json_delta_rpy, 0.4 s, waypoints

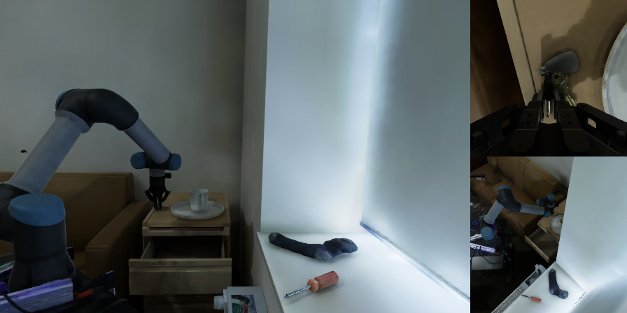R 632 334 224, 0 0 -100, 50 -87 0, 11. Camera -278 -852 670, 79 61 -13, 61 -79 2

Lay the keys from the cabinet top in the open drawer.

{"arm": {"position": {"x": -4.7, "y": -7.1, "z": 38.1}, "rotation": {"roll": -0.1, "pitch": 0.2, "yaw": 1.6}, "grip": 0.00}}
